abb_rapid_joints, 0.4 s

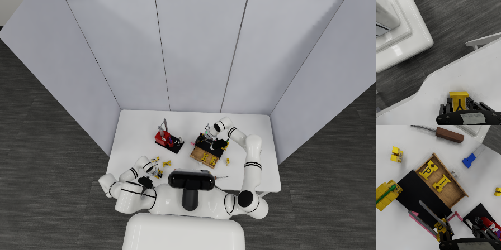R joints 75 89 -151 -51 100 54 195, 449 -52 181, 17 28 -95, -43 88 18, 50. L joints -16 -95 133 91 -33 -66 -201, 244 231 16, 12 -6 -99, 40 92 0, 36. Camera -151 -2 1458, 48 3 -88, 7 -100 0
T_ROB_R: MoveAbsJ [75.4,89.4,-150.5,-51.4,99.6,53.7,194.8], vmax, fine, tool0;
T_ROB_R: g_MoveTo 49.6;
T_ROB_L: MoveAbsJ [-16.2,-95.0,133.2,91.3,-33.5,-66.0,-201.4], vmax, fine, tool0;
T_ROB_L: g_MoveTo 36.1;

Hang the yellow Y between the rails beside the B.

T_ROB_R: MoveAbsJ [78.4,96.9,-146.7,-46.7,100.9,59.2,236.5], vmax, fine, tool0;
T_ROB_R: g_MoveTo 49.8;
T_ROB_L: g_MoveTo 37.5;
